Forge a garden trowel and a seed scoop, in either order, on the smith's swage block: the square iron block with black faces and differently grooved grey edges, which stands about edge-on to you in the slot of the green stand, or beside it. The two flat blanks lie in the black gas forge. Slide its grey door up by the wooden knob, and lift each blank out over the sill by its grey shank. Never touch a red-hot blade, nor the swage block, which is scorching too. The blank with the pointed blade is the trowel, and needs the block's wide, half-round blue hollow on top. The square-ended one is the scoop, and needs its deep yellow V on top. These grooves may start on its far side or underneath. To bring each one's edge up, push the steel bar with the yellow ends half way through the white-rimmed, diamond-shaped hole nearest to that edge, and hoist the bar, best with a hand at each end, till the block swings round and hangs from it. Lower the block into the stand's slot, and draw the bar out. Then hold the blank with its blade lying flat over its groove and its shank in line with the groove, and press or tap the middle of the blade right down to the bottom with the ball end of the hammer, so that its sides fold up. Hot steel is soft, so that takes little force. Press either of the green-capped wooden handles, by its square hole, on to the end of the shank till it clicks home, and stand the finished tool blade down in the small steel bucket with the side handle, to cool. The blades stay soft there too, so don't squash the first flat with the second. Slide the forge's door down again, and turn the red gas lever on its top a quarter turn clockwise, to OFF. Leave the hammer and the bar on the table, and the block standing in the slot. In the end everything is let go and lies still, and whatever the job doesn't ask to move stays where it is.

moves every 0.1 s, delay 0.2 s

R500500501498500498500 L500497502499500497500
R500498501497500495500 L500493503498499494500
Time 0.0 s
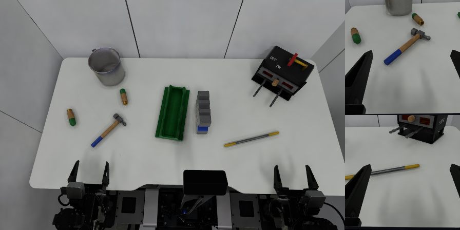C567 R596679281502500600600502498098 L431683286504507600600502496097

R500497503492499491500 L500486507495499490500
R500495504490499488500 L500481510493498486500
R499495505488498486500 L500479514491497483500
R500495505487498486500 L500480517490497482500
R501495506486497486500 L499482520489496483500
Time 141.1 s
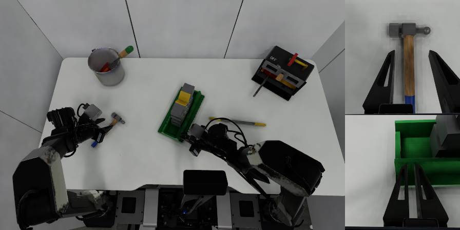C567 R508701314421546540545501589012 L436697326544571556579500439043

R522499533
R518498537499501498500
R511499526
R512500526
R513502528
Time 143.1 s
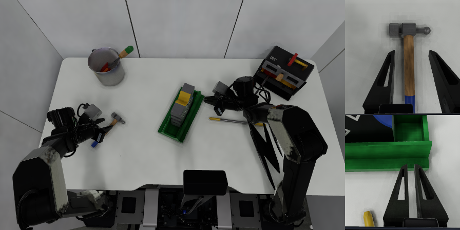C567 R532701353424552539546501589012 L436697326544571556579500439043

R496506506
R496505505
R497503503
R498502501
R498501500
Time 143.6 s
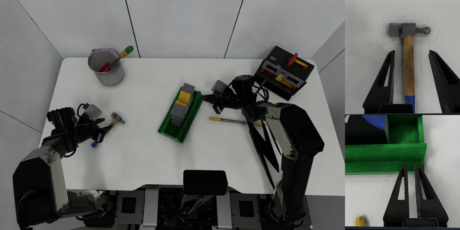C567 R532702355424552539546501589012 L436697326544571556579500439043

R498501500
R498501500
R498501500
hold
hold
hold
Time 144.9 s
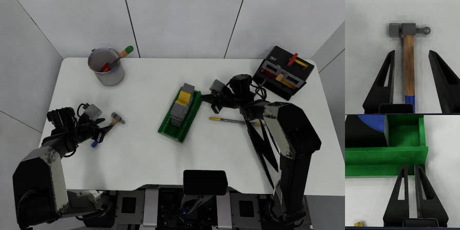C567 R530703356424553538545501589012 L436697326544571556579500439043

R492498502
R493497503
R490497503
R488496504
R486496505502497500500
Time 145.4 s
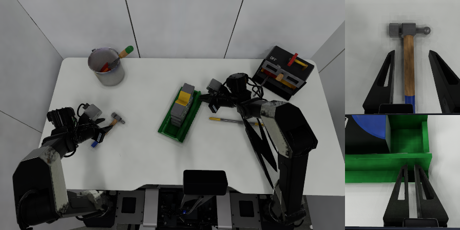C567 R528703357424554536545503589012 L436697326544571556579500439043

R485497505502495501500
R484498505503494501500
R484499505503494501500
R484500504502494501500
R484501503501494501500
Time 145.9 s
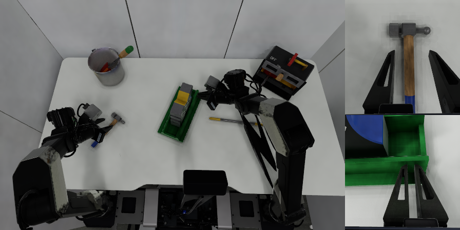C567 R526702359423554534542503591012 L436697326544571556579500439043

R484502503501494501500
R484503502501494500500
R484504501501494500500
R483504500500494500500
R483505500500494500500
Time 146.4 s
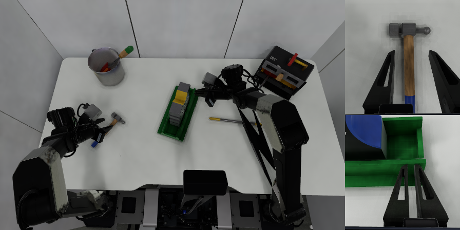C567 R523701361421554529536502593011 L436697326544571556579500439043

R482506500500493501500
R482507499500493501500
R482508498500494500500
R500500500500500500500
R500500500500500500500
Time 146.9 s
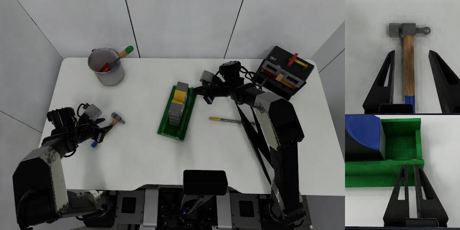C567 R521701363420554525531501595011 L436697326544571556579500439043

R504501495
R503499497
R503498499
R502497500
R502497500
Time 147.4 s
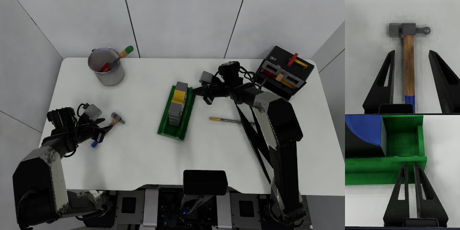C567 R520702363420554524530502595011 L436697326544571556579500439043

R502498499
R503499498
R504502497501499501500
R504504496501498502500
R503503497
R501501499
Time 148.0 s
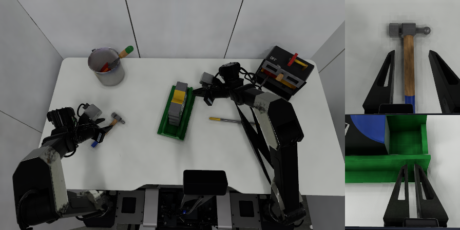C567 R521702361419553523529501596011 L436697326544571556579500439043

R498498501
R496497501
R495497501
R493496501
R493497501
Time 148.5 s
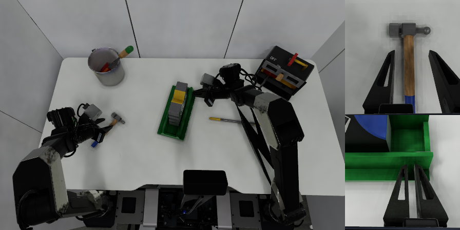C567 R521703361418553523528501596011 L436697326544571556579500439043

R494498501
R492499501500498501500
R491499502501497501500
R490499503502496501500
R489499503502496501500
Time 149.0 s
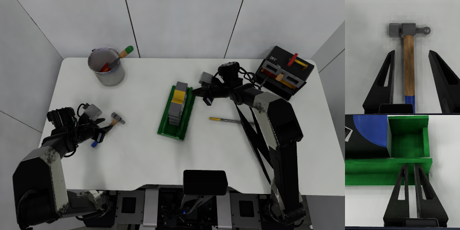C567 R520701361418553522528503596011 L436697326544571556579500439043

R487500503502496501500
R487500503502496501500
R487501502502496500500
R486502501502496500500
R485502500502495501500
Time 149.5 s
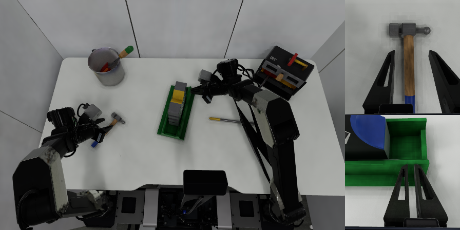C567 R518701363417553519525503597011 L436697326544571556579500439043

R485503500502495501500
R485505499500495500500
R485506498500495500500
R484506498500495500500
R484507497500495500500
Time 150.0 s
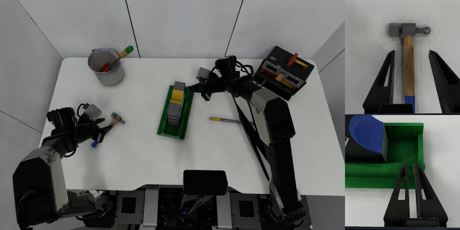C567 R517699365417553517521502598011 L436697326544571556579500439043

R485508497501496500500
R486509496500496500500
R486509495500496500500
R487509495500497500500
R492508494
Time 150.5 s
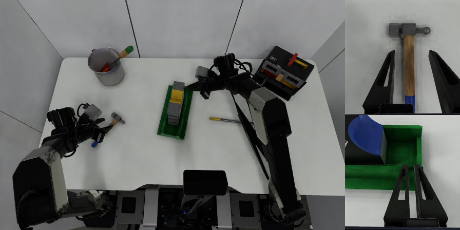C567 R515699366416552515517500598011 L436697326544571556579500439043

R499505499
R502504501
R502504500
R501504500
R502504500
R502503500
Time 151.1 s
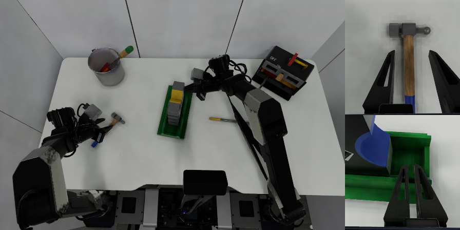C567 R511700364415551512514500599011 L436697326544571556579500439043

R502503500
R501503500
R501503500
R501503500
R501503500
R501503500
R502499500
R504496500
R512489498
R519483497
R527480498500504500500
R530479498500507501500
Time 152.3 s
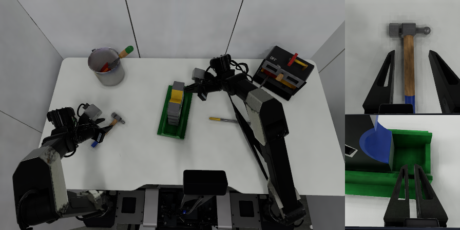C567 R513699363416553512514501599011 L436697326544571556579500439043

R526477498501511502500
R522477500502515502500
R519481499502517501518
R518484498501517501518
R518483499501517501511
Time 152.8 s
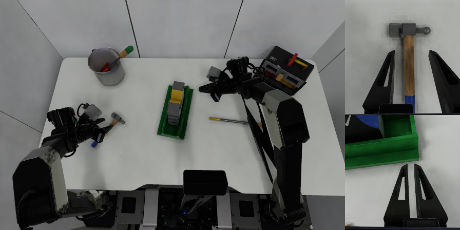C567 R528697363422556526535507593014 L436697326544571556579500439043

R518482500501518501500
R518482500501518501500
R518482500501517501500
R518482500501517501500
R518482501501518501500
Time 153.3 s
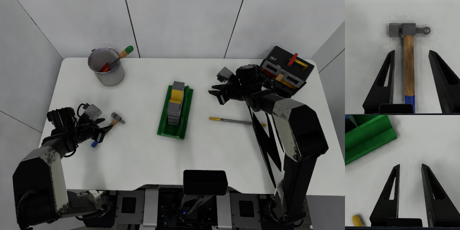C567 R540697362437561548566510575029 L436697326544571556579500439043

R517482501501517501500
R516483501501517500500
R516483501501517500500
R515482500501517501500
R515483500501517501500
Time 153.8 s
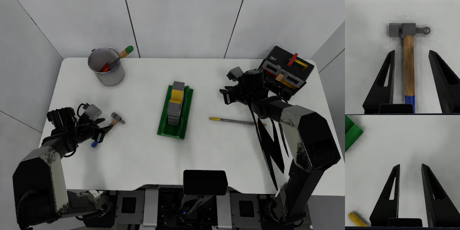C567 R553696362459566563588510546029 L436697326544571556579500439043

R515484501501517501500
R514484501501517501500
R514484501501517500500
R513483501501516500500
R513481503501516501500
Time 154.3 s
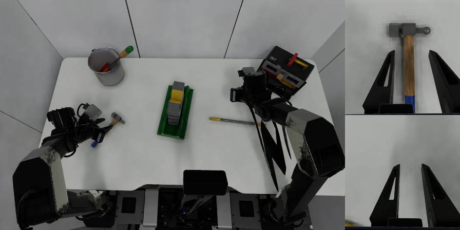C567 R565695361486571569599509511029 L436697326544571556579500439043

R513481503501517501500
R514482504502517501500
R513484504501517501500
R514485504501518501500
R513487505501517501500
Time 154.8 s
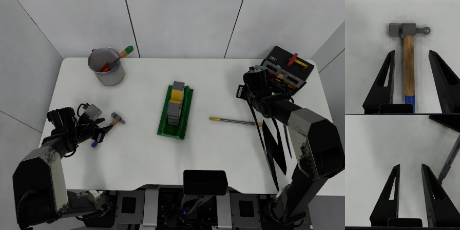C567 R577693360512574566597505477029 L436697326544571556579500439043

R511488505501514501500
R508489506501510501500
R505489506502508502500
R504489506502507502500
R503489506502506502500
